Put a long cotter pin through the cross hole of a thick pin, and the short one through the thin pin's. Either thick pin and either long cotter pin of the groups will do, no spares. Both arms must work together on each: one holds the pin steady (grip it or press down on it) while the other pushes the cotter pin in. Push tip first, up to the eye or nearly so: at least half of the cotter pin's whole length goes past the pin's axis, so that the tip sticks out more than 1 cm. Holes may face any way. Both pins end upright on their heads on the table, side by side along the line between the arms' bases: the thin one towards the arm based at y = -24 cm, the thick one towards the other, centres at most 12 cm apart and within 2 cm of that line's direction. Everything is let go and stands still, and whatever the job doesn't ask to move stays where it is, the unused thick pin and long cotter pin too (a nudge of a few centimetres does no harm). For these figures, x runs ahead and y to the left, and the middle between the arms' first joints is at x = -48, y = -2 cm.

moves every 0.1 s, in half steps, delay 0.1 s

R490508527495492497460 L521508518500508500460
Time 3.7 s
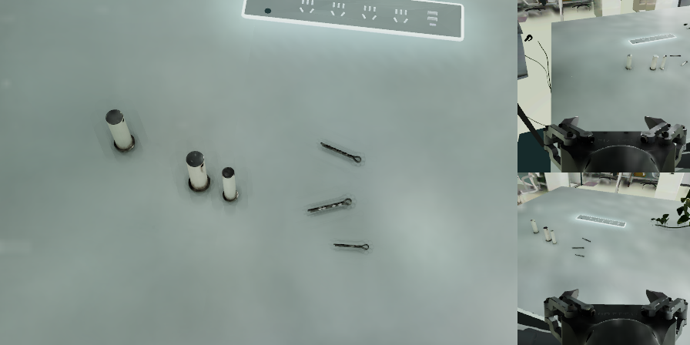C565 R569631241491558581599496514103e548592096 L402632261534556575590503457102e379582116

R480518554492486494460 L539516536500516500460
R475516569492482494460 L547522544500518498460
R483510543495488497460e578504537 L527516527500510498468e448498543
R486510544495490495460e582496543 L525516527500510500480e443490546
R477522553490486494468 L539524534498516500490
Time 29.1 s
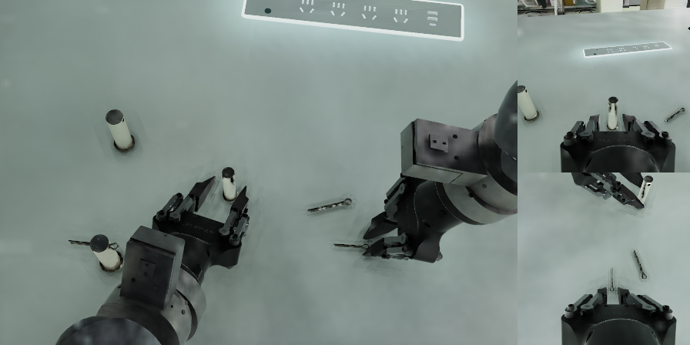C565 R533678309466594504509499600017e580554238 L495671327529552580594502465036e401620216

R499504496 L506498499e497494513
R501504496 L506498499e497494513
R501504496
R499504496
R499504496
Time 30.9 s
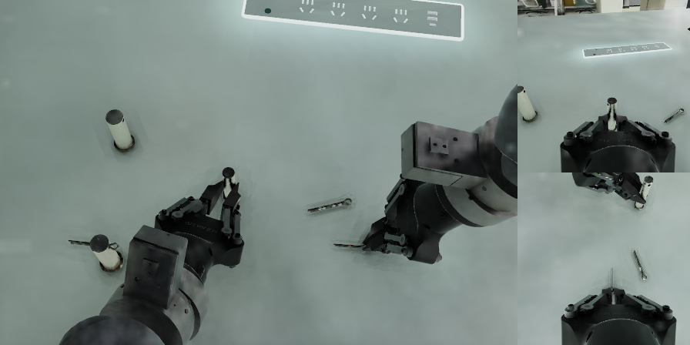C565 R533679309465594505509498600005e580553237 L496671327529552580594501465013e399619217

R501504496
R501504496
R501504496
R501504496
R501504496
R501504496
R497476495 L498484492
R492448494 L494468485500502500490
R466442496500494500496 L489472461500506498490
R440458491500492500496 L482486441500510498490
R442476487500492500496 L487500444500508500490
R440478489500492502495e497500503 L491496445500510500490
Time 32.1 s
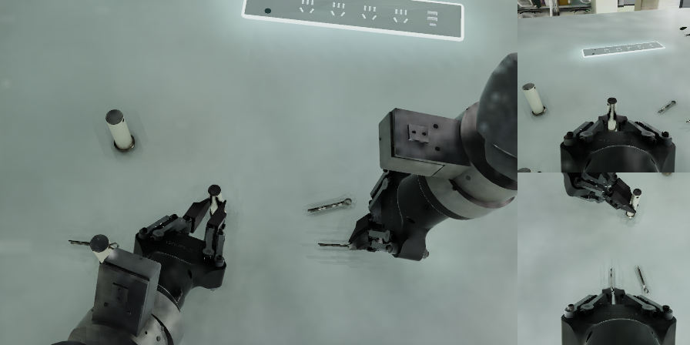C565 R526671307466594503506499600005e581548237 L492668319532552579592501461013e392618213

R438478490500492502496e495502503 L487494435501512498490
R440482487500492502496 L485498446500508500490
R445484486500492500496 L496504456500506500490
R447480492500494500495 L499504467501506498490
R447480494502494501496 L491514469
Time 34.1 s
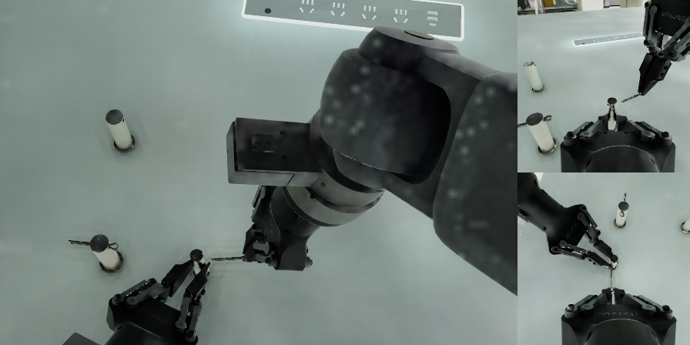C565 R499665302466594500496498600005e574548242 L489671303539552576589501454013e381616205

R498496500
R497496503
R499496502
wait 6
R496500501
R490498500
R490498500
R494500501
R496500501
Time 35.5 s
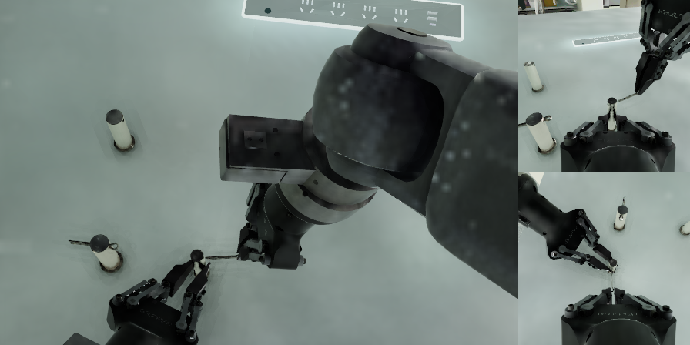C565 R498664302466594500496498600005e573548242 L489671303539552576589501454014e381616205

hold
R496500501
R496502501
R496502501
R494502501
R494502501
R494502501
R494502499
hold
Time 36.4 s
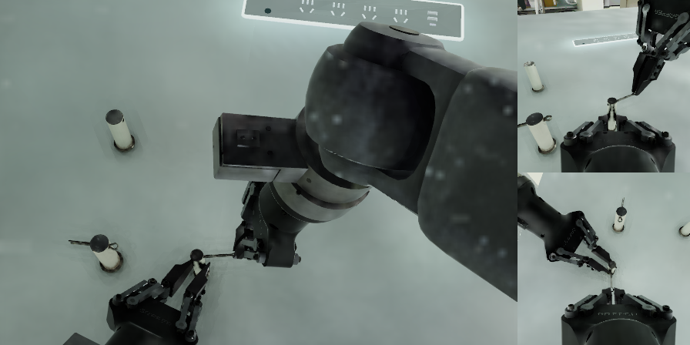C565 R497664302466594500496498600005e573548243 L489671304539552576589501454014e381616205

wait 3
R494500499
R490500500
R487500499
R489500498
R487500499
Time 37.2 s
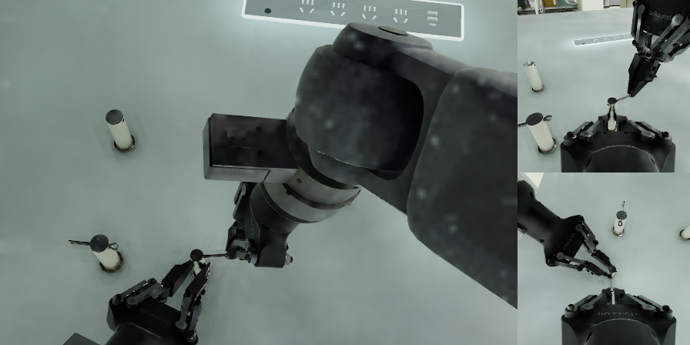C565 R495664302466594500496498600005e571549243 L489671303539552576589501454014e381616205

R485500499
R487500499
R489500498
R489500498
R487500499
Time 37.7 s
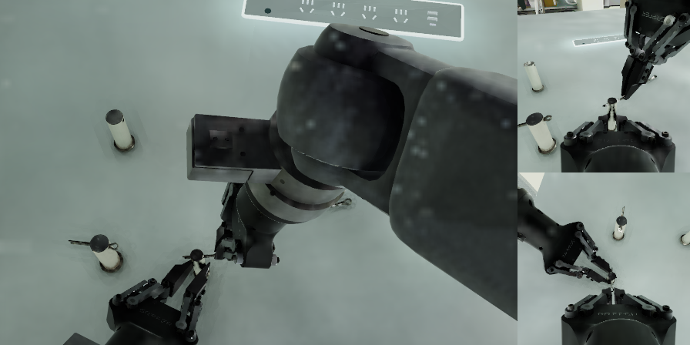C565 R492664302466594500496498600005e570549244 L489671303539552576589501454014e381616205

R487500499
R487500499e496512501
R492500500e500512500
hold
hold
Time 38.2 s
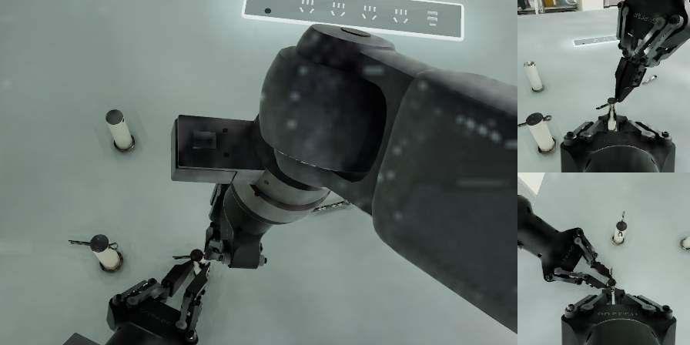C565 R489664302466594500496498600005e569551244 L489671303539552576589501454014e381616205

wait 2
R500500500500500502514
R502500500500500502513
R504498499500500500510 L500500500500502500523
R508496500 L500500500500502500523
R506496501 L497498503500500500520
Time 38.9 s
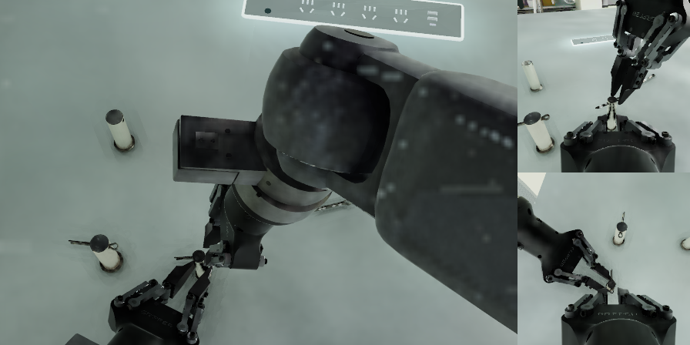C565 R489664302465594500496498600016e570551244 L489672303540552575588501453023e381616205

R507498503 L496490507502498500506
R504500501 L497490507
R504500501 L501492504
R504500501 L501494504
R504500501 L500496502
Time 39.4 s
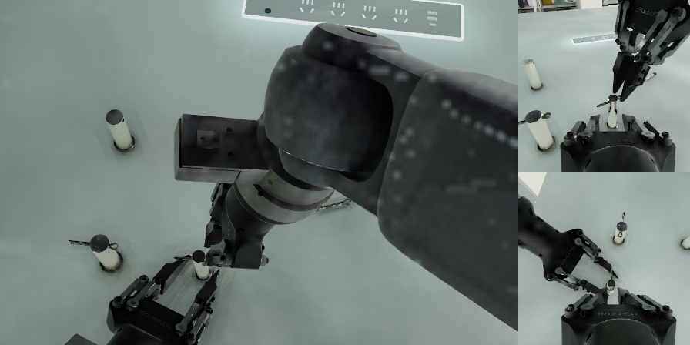C565 R490664302465594500496498600016e570551244 L489672303539552576588501453035e381616205

R504500501 L500496502
hold
hold
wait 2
R515480501 L488482476
R527460502 L477466452
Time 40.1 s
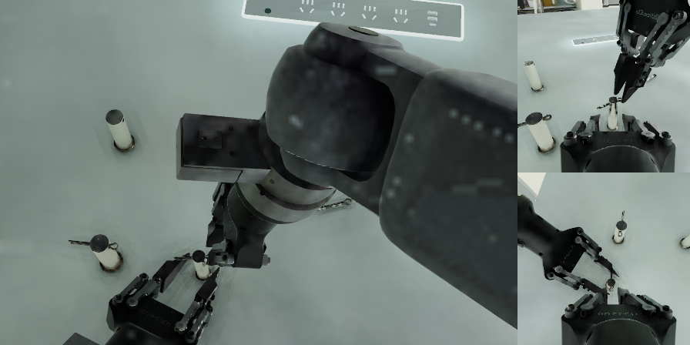C565 R491663302466594500496498600016e571549243 L488671303539552576589501454035e380615205

R559438507 L472448435
R579428506 L473434430
R593424511 L475418428
R593426509 L474412424
R555456506e535490473 L489442453
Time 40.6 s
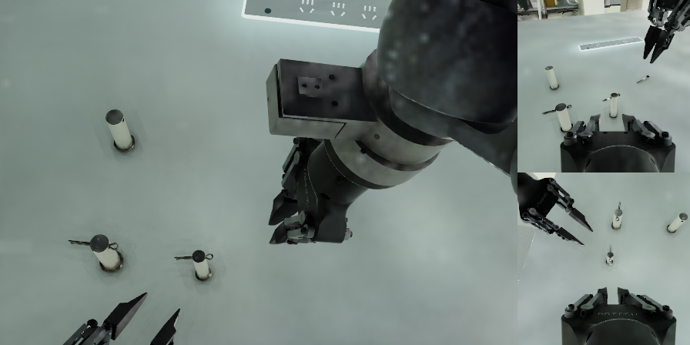C565 R508647303466594500496499600016e581540238 L479656287538552576589502454035e369610198

R517486504e514508491 L502478483
R491502496
R495502497 L499504496
R496500499 L499504496
R496500499
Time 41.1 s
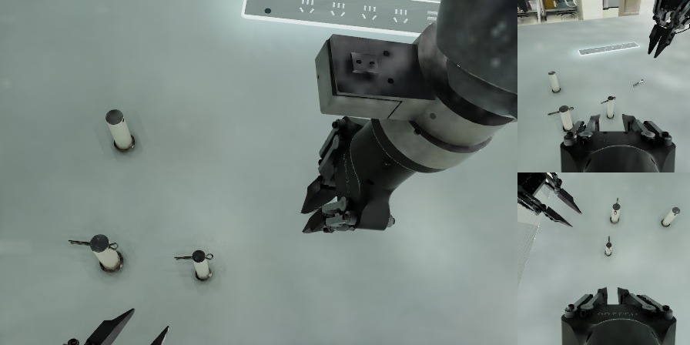C565 R513644303466594501497498600016e585539235 L479651283539552576588501453035e366608196

hold
hold
hold
hold
hold
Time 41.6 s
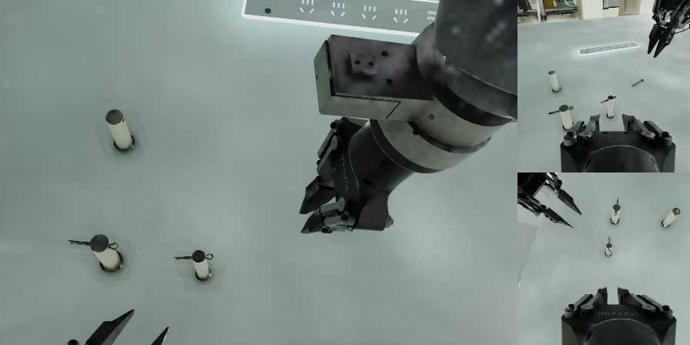C565 R513644303466594501497498600016e585539235 L479651283539552576589501453035e366608195

hold
hold
hold
hold
hold
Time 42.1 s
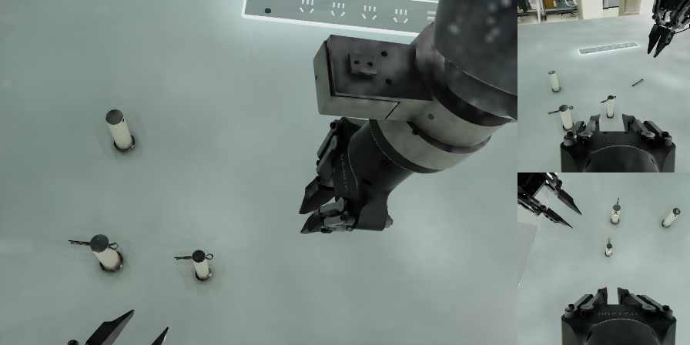C565 R513644303466594501496498600016e585539235 L479652283539552576589501453035e366608195

hold
hold
hold
hold
hold
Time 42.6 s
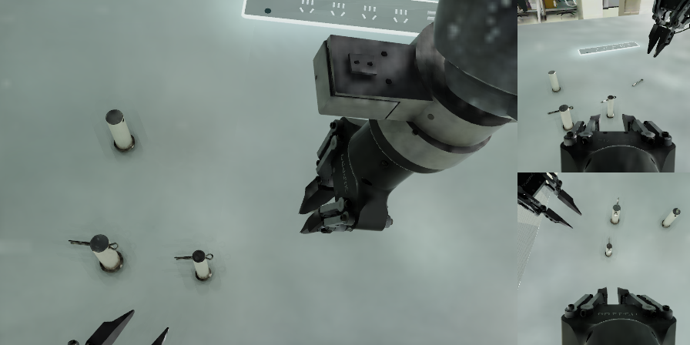C565 R513644303466594501496498600016e585539235 L479652283539552576588501453035e366608195

done
